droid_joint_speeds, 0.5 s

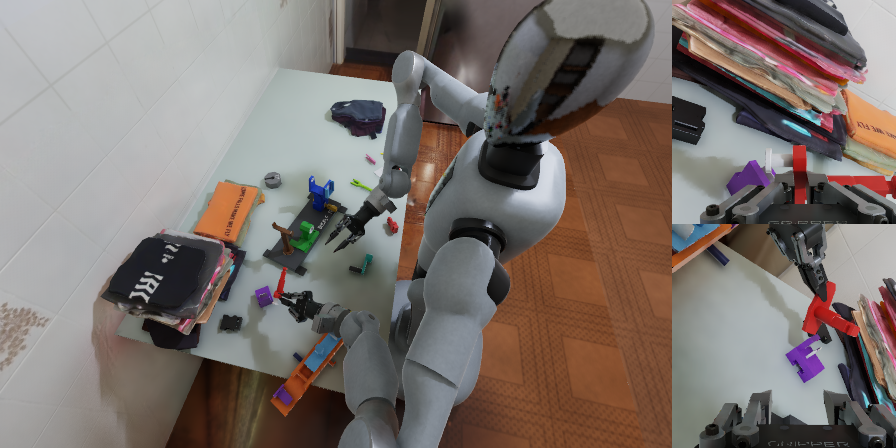R joints 19 51 -111 124 26 -12 35, 345 54 142, 46 77 -44, 73 -5 68, 39. L joints 26 -8 74 -123 -98 -46 -22, 431 268 126, 91 -14 -39, 10 -84 53, 10. Camera 134 540 1041, 21 -53 -82, -93 -38 0

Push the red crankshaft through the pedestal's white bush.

[-0.31, 0.30, 0.15, -0.42, -0.33, -0.01, 0.37, 0.61, 1.60, -0.43, -1.73, 0.02, -0.30, 0.01, 0.45, 1.00]
